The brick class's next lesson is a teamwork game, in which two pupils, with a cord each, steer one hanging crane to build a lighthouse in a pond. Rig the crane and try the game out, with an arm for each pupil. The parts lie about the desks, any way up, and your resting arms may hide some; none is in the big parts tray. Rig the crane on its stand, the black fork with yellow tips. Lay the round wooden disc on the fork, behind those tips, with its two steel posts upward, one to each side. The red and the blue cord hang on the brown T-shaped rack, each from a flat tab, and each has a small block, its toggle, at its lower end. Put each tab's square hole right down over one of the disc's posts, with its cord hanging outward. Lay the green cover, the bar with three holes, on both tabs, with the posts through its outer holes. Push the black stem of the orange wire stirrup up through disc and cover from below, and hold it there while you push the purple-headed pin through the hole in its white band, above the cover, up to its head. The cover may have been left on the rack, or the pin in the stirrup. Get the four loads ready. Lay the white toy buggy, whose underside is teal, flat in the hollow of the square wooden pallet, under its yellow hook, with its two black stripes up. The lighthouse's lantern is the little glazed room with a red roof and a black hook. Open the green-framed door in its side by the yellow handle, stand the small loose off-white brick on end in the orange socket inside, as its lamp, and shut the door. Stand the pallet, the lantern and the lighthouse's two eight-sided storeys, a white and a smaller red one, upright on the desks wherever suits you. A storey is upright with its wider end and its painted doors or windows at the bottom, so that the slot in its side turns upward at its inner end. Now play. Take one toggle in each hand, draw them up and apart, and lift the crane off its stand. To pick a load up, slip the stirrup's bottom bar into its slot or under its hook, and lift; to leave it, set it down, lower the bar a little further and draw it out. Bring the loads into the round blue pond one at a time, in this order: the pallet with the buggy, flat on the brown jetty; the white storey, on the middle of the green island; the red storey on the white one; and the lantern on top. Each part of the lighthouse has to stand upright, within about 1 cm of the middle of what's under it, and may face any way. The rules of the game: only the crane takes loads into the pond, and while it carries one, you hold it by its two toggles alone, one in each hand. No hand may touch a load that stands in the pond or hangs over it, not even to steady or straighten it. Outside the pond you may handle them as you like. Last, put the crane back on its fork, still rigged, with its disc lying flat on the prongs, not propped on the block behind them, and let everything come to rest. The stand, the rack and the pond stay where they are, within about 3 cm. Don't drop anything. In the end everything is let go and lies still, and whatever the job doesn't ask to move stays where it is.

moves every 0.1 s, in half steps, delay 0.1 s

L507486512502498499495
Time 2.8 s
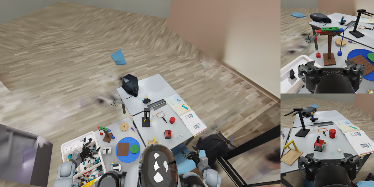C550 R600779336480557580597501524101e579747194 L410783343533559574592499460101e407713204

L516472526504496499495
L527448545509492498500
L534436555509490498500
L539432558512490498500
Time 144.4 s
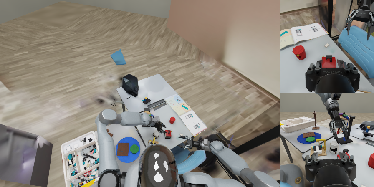C550 R585783349415543532535499594073e656693257 L566790377571571498498500400051e445686350

hold
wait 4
L516516500
L528528500500498500500
L524522498
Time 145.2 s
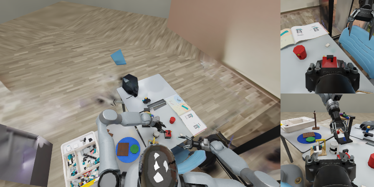C550 R585783349415543532535499594073e656693257 L569794377571571498498499400051e447688350

L518516500
L518516503e506532501
L520516499e503536500
L517510502
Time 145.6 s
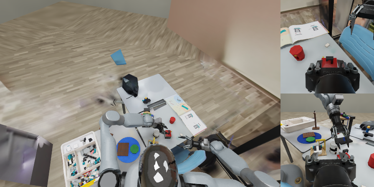C550 R585783349415543532535499594073e656693257 L572797377571571499499499400051e449692351

L513508503
L509506498
L507506499
L510508502
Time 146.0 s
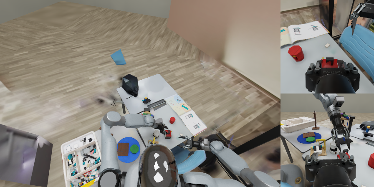C550 R585783349415543532535499594073e656693257 L574799377571571499499499400051e450696351

L513510500e502522499
L510508500e499522498
L506502501500498500460
L503498503500498500460
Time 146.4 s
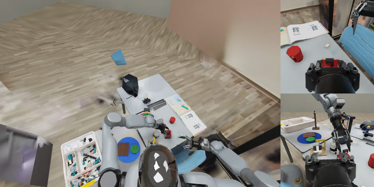C550 R585783349415543532535499594073e656693257 L575800377571571499499500400040e451698351

L503498500502500499460
L502500499502500499474
L502498499500500500474
L502498499500500500474
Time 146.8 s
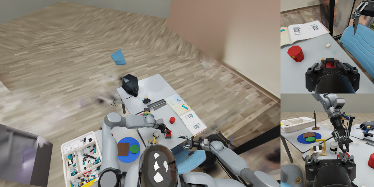C550 R585783349415543532535499594073e656693257 L575800377571571500499500400027e451698351

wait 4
L502476499
L500454500
L497432500500506497490
L492426496499510498490
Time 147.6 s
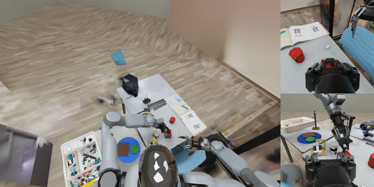C550 R585783349415543532535499594073e656693257 L575793376571571498498500400027e449694351

L489438499500510500490
R498492520501502504460 L483438495502516499490e475476495
R496484537502502509460 L474438490502524499490e474476493
R497482541505502509461 L475440497502520499490
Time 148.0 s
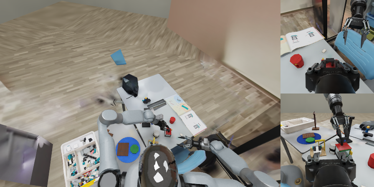C550 R584782352414540532535500594044e655696258 L571780374569571488485499401027e445687350

R499478550505502509480 L478444502502518499490
R497474557506502511491 L477452498502518499490
R497474557506504511500 L481458502502516499490
R500480544503504507500 L484466500500512500490
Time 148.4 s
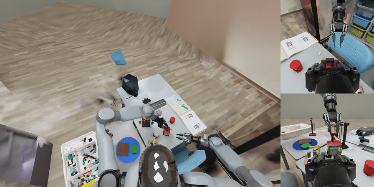C550 R584778362412533535537500593024e655704260 L566770373568571479471499404027e443681349

R500486528504502505500 L490476503502508499490
R499488524504500505500 L491480502502508499490
R498488523 L491482502500506500490
R498488523501502504500 L494482505503504500490e494502499
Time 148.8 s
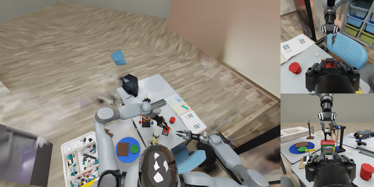C550 R583776366411530536537500593024e654708262 L564766372566571475466499406027e442679348

R500490518 L495486504502504499490e494506499
R499494514503502503500 L497486500499504498490
R499490514 L497490500
R499492514503500503500 L497488500500504500490
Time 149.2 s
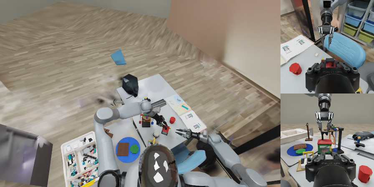C550 R583774369411528537538500592024e653711263 L563764372566571474464499407027e442679348

R497492515e495520504 L497486500502506499490
R499494511 L498490504
R501498504 L500494503
L501496502
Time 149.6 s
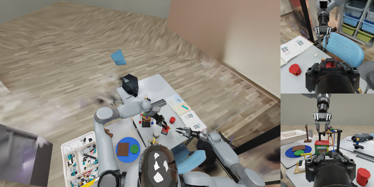C550 R584773371411526537538499592024e653713264 L562763372565571473462500408027e442678348

L501496502
L501496502
L501496502
L500496503
L500496503
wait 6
R479508506500500503500
R464514513
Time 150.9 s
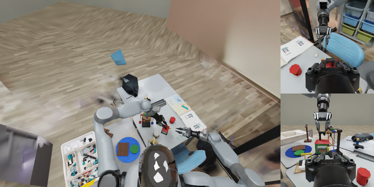C550 R581774372411526537538500592024e652714264 L562763372565571473461500408027e441678348

R470508511
R478502510
R479502512
R474502509
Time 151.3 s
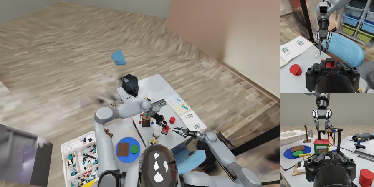C550 R577776374411526537538500592024e651717266 L562763372565571473461500408027e441678348

R481502508
R485500507
R491498505
R491498505
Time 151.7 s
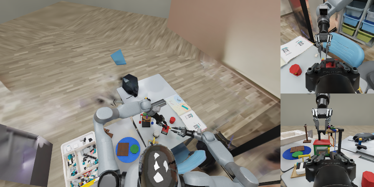C550 R574777375411525537538500592024e651719267 L562763372565571473461500408027e441678348

R489500506
R487500506
R487500506
R491498505
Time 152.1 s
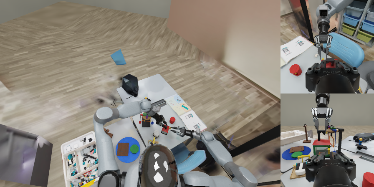C550 R572777376411526537538500592024e650720267 L562763372565571473461500408027e441678348

R494498502500500500481
R497498503500502500481
R498496501500500500489
hold
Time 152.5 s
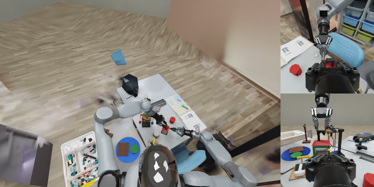C550 R571777376411525537539500592006e650720267 L562763372565571473461500408027e441678348

hold
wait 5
R503500497500508500500 L499500498500492500490
R506500498500514500500 L496500498500484500490
R506500488500522500500 L491502492498476501490
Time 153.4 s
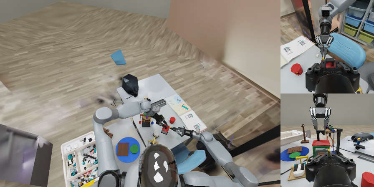C550 R573777377414526545546500589006e652716264 L562762373568570479470500405027e437678347

R509502485500530500500 L488502492498470501490
R505502478498530501500 L487502484498468501490
R504502476498530501500 L486502483498468501490
R503502475498532501500 L486502480498468501490
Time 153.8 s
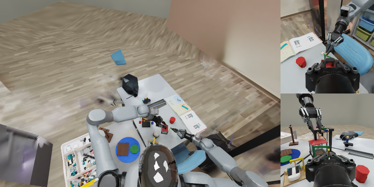C550 R576777375426525562564499577006e654706259 L560762373571570494492500400027e430678344

R503504475498532501500 L486504480498468501490
R501506473497530500500 L488506479498468501490
R501506476497530500500 L489506480498468501490
R500504474498532501500 L489504480500468500490e491488492
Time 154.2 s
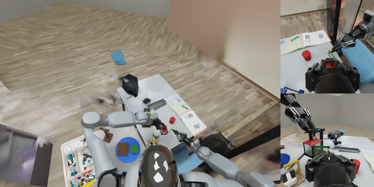C550 R578776372443525578581499559006e655697257 L558762371570571513518500402027e424680341

R500504474497532503500 L491504479500468500490e500480497
R498504476497532503500 L491504479498468501490
R500504477498528501500 L495504481498472501490
R496506483498518501500 L497504484498484501490
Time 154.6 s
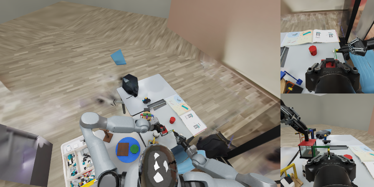C550 R579777368464525590593500537006e655696256 L556762369564571530543500410027e423679341

R497504487498516501500 L497504487500484500490
R500502487498520501500 L497502490500478500490e518496509
R499506483498522501500 L499504486498480501490e522496511
R499504486498520501500 L498502488500482500490
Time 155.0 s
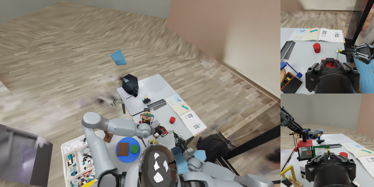C550 R579777366475525594597499526006e655700255 L556762368559571538554500416027e426680342

R497504487498518501500 L498502488500484500490
R498504491498510501500e496524485 L500502490500492500490
R498504494e497510487 L501502494
L503502497
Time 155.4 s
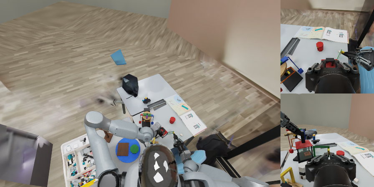C550 R579777365483526595598500518006e654705254 L555762367556571543561500420027e428681343

hold
hold
hold
R502502499500500500518
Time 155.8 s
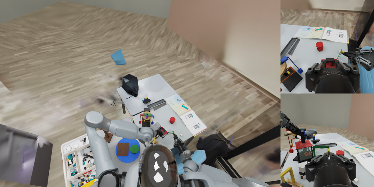C550 R579777365483526595598500518006e654705253 L555763366556571543561500420027e428681343

R500500500500500500518
R500500500500500500513
hold
hold
